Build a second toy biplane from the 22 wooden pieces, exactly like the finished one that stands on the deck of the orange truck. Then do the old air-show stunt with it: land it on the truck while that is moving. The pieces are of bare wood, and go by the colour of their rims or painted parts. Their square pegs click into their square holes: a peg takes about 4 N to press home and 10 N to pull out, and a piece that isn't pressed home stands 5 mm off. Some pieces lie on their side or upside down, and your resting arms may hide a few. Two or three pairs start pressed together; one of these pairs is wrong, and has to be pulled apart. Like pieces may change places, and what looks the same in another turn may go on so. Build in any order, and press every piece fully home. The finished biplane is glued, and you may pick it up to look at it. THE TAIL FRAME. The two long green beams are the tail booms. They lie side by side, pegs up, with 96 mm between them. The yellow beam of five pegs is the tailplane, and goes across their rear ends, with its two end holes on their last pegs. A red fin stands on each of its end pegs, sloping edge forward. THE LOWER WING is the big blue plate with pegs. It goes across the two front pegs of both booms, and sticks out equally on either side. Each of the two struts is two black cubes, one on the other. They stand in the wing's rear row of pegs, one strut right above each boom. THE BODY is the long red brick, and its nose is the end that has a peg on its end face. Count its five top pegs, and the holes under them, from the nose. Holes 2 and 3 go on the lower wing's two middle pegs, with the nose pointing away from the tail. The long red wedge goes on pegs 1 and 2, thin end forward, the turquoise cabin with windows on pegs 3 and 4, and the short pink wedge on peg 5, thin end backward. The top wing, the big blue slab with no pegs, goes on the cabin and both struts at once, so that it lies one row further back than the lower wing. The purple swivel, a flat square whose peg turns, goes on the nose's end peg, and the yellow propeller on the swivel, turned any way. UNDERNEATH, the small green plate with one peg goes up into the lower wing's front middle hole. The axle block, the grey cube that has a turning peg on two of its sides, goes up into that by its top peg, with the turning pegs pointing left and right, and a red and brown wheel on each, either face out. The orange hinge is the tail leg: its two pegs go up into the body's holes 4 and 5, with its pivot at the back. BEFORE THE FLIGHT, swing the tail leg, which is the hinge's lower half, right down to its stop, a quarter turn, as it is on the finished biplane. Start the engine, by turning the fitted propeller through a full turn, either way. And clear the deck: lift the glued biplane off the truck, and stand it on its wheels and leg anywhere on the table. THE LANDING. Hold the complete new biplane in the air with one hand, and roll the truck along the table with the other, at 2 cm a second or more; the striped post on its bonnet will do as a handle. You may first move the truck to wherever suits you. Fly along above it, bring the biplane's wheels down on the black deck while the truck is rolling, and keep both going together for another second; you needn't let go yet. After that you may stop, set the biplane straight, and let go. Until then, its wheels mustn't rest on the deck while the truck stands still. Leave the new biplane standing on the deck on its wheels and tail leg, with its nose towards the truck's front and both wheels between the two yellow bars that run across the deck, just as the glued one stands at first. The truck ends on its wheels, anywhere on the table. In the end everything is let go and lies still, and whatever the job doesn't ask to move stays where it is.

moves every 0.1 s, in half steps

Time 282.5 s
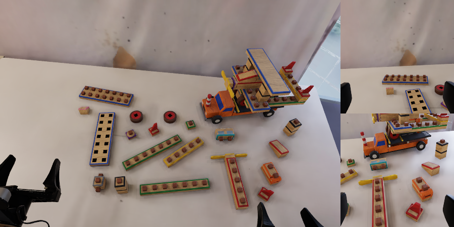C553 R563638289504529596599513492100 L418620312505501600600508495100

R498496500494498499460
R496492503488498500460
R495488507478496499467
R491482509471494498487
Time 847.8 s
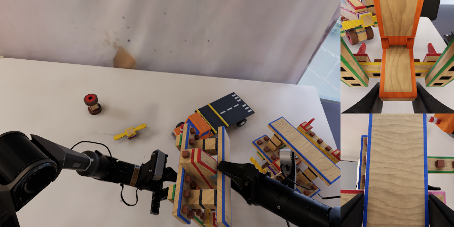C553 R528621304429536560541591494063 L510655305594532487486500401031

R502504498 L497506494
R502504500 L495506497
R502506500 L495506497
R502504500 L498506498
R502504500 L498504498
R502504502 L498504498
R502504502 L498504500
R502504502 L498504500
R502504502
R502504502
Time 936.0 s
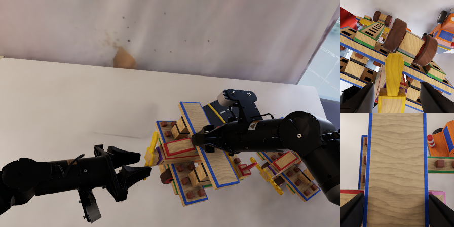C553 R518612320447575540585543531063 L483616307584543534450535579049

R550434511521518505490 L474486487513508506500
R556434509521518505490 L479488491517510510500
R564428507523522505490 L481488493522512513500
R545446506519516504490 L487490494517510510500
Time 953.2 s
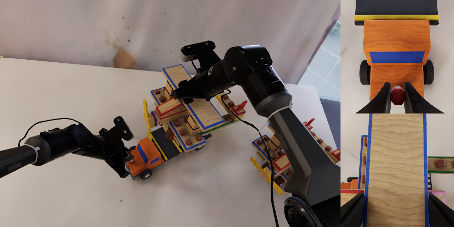C553 R509611355466583544587511547063 L467658332544586526551500414014

R461516513504490485490
R473510508504494487490
R480504505505496489490
R490494503507498491490
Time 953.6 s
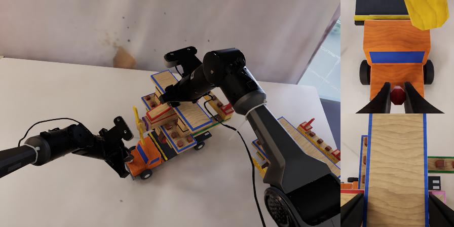C553 R502617357467585541585509551063 L467658332544586526551500414014

R502494498507498491490
R507494495507498491490
R509494495505500493490
R511496494505500493490
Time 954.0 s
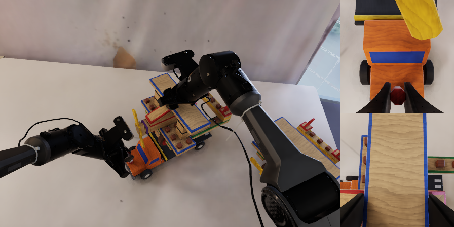C553 R502620357468586539585508552063 L467658332544586526551500414014

R509496495505500493490
R509496495507498493490
R509492495507498493490
R509484495509498495490
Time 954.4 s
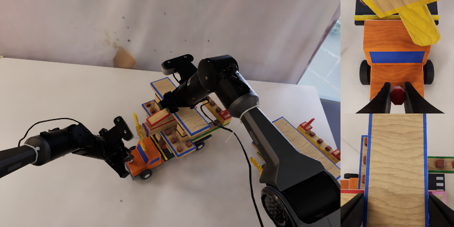C553 R502623356469587538586508551063 L467658332544586526551500414014

R509476495509498495490
R508474497509498495490
R508470497509498495490
R508470497509498495490
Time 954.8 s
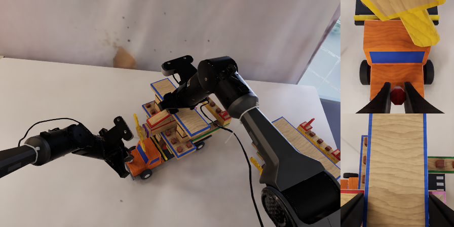C553 R502623356469587538585508551063 L467658332544586526551500414014

R508472497509498495490
R508478497508498497490
R504488499
hold
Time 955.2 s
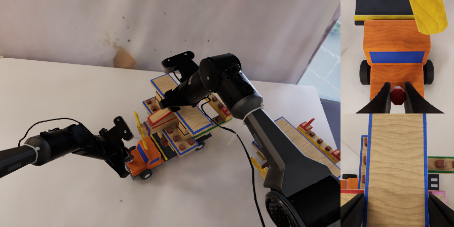C553 R503619356470586541585504553063 L467658332544586526551500414014

R500504500
R500504500
R500504500
R506512503498504500490 L500500498
R513518504496508503490 L502498498
R511518505496506503490
R506514503496506503490
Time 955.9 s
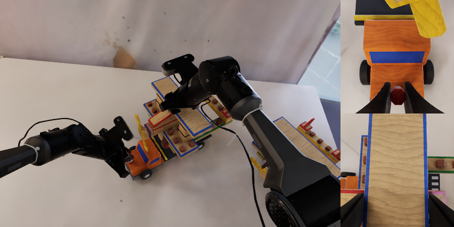C553 R503621356471587540585504552063 L467658332544586526551500414014

R502506502 L497500496
R496506501500504502490 L495500495
R491508495 L488500489
R485510490 L482500486
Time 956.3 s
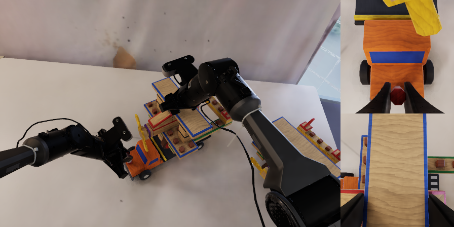C553 R503622356471587541586505551063 L466658332544586526551500414014

R478510487 L478500485
R474508485 L475500483
R474510485 L475500483
R476510485 L475500483
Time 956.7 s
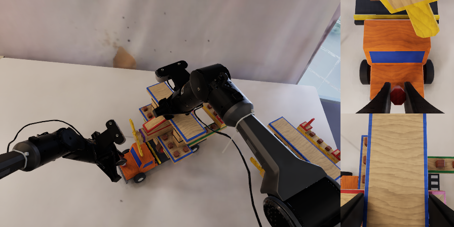C553 R499625353471587540586505552063 L462658330543586525551500414014

R476512485 L477500483
R476514485 L477500483
R474516485 L477500483
R476518487 L477502483
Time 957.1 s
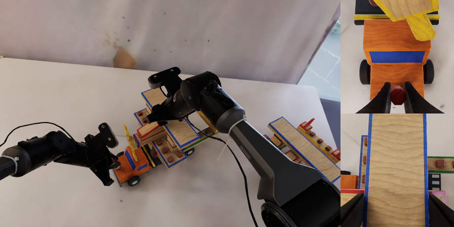C553 R494628350471587540586505551063 L457658327543586525551500414014

R476518487 L477500483
R476516487 L477500483
R476520487 L477500483
R476526487 L478500485
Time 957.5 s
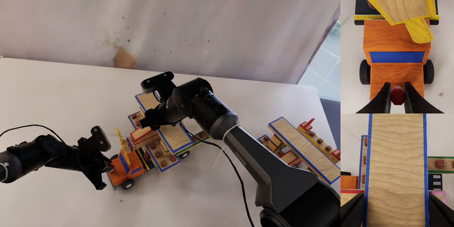C553 R490628347470586541586505551063 L452658324543586525551500414014

R478524487 L478500485
R480524489 L478500485
R480524489 L478500485500500500490
R480524487 L478500485
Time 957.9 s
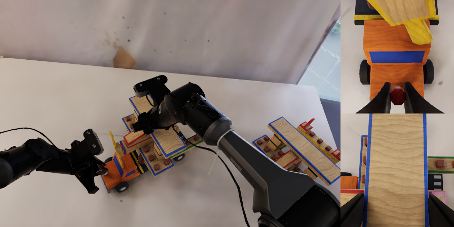C553 R486628345469585542586506551063 L448658322544586525550500414014

R478524487 L477500483
R478524487 L477500483
R478524487 L477502483
R478524489495502497490 L477502483
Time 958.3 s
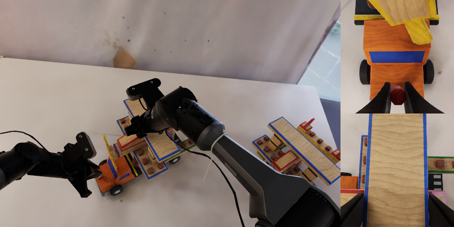C553 R482628342469585543586506551063 L444658320543586525551500414014

R478524487495502497490 L475502483
R476524487495502497490 L475502481
R476524487495502497490 L475502481
R478524489495502495490 L477500483
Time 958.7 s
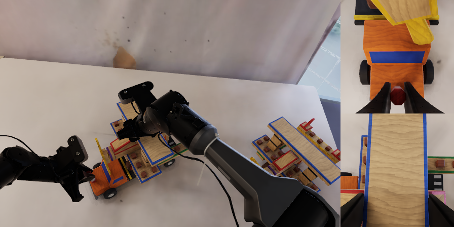C553 R477628339469585542586506551063 L439658317544586525551500414014

R480524489495502495490 L480500485
R483524490495502495490 L482502484500502500490
R491524493497502494490 L488500489
R493526495497502494490 L491500491
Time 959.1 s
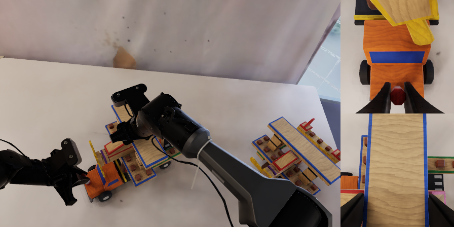C553 R474628338469585542586506551063 L436658315544586525551500414014

R493524495497502494490 L491500491
R496524499497502494490 L493500491
R496524499497502494490 L495500493
R498524498495502495490 L497500494
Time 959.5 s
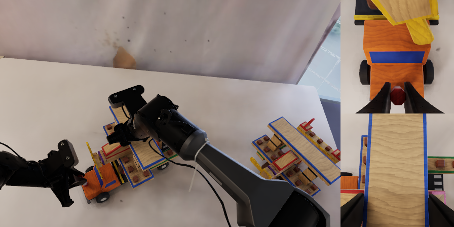C553 R472628337469585542586507551063 L434658314544586525550500414014

R500522502495502497490 L497500494
R505522505494502499490 L499500496
R507520507494502501490
R507520505492500501490
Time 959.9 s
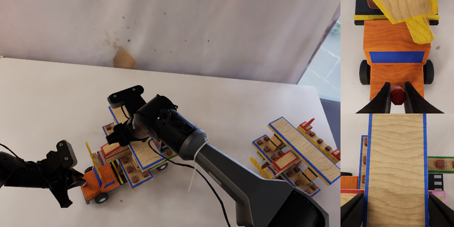C553 R472628337468585541586508551063 L434658313544586525550500414014

R507520505494502501490 L504500497
R505518505 L504500497
R505518503
R505518503
R505518503
R505518503
R505516503
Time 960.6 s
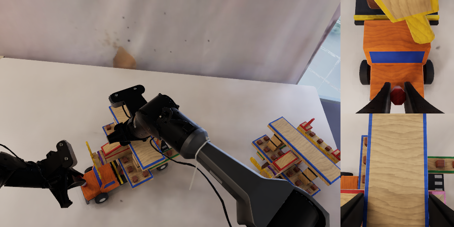C553 R472628337467585541586509551063 L434658313544586525551500414014

R505516503
R505516503
R505516503
R502514502
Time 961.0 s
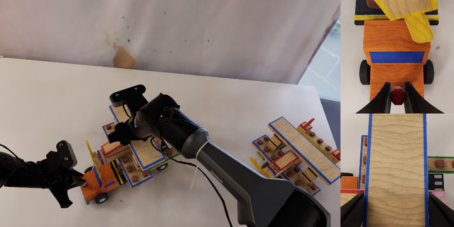C553 R472628337467585541586509551063 L434658313544586525551500414014

R502514502
R502514502
R502512502
R500506498498500500514 L498500502500500500518
R497498496498500500508 L499498504500498500518
R497498496498500500506 L499498504502500500515
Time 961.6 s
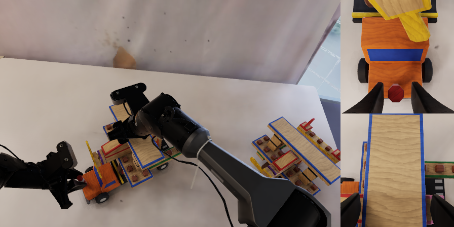C553 R472627339465583543586510550072 L434659313544586525551499414030

R500504488 L497496506
R510480472493498495500 L486468500502500502500
R519452459493498495500 L477438495
R529416446493498493500 L464400487
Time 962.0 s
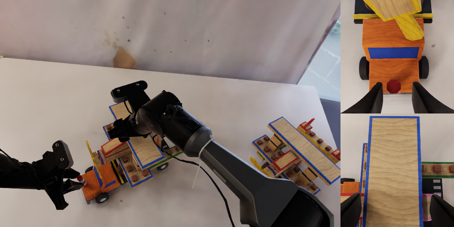C553 R473624338465583543586510550071 L432653311544586525550500413032

R537386434493498495500 L457382484503496504500
R529414444493496495500 L468414486501496504500
R520456455493496493500 L483454492
R510494466491496491500 L490482501
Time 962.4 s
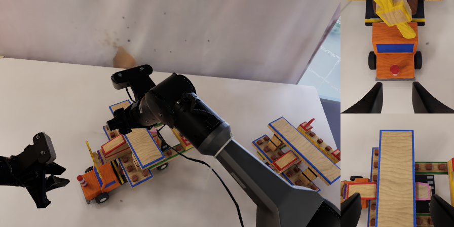C553 R476610334464582544586511550071 L428642309543587526551501414032

R506508471491498491500 L493488507
R504506473491498493500 L493488509
R502506473493496493500 L493488509
R503504479493498495500 L495492507
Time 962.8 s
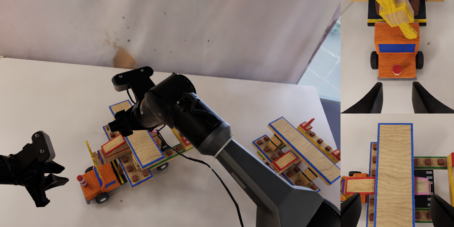C553 R477611333466584542586510549071 L428641309542587526551501414032

R502502484 L498496502
R501498490
R499498496
hold
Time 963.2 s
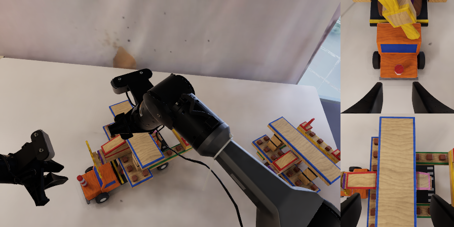C553 R478611331467585540586510550071 L427641310542587527552502414032

hold
hold
hold
hold
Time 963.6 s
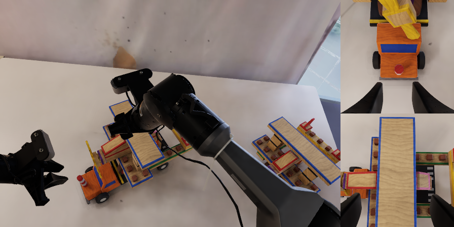C553 R478611331467585540586510550071 L427641310542587527552502414032

hold
hold
hold
hold
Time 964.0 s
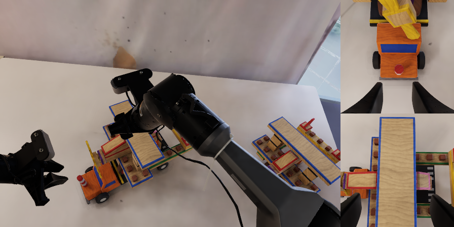C553 R478611331467585540586510550071 L427641310542587527552502414032

hold
hold
hold
hold
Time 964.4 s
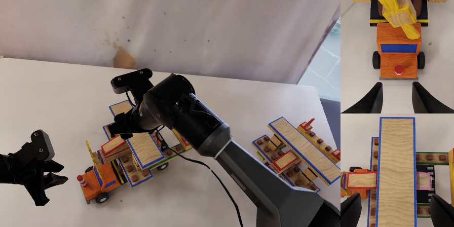C553 R478611331467585540586510550071 L427641310542587527552502414032

done
